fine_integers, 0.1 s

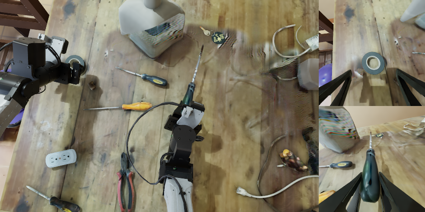R 540 -259 71, 89 -12 -43, -18 -98 -9, 35. L 634 153 71, 58 -7 -81, -12 -99 0, 97. Camera 385 -163 744, 21 -1 -98, 11 -99 4
54009,-25859,7054,26260,-3155,16628,3489,63354,15330,7076,29452,-1777,9564,9703

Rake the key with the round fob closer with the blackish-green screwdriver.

58341,-25557,8213,26639,-2982,17502,0,63337,15333,7047,29456,-1777,9552,9732
